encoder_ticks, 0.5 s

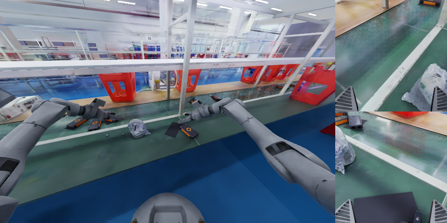R joints -17 -40 -25 -91 16 -45 53, 668 -113 155, 44 64 -63, 83 -55 1, 119. L joints 32 55 -1 -84 -19 43 -57, 655 406 176, 64 -43 -64, -56 -83 0, 119. Base. Camera 48 24 639, 83 -1 -56, 0 -100 2
1858,1595,1768,1015,2230,1540,2655,119,2411,2678,2033,1096,1828,2532,1394,119,0,0,2048

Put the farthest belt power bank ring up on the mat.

1874,1594,1762,1041,2235,1575,2686,120,2411,2678,2033,1096,1828,2532,1394,120,0,0,2048
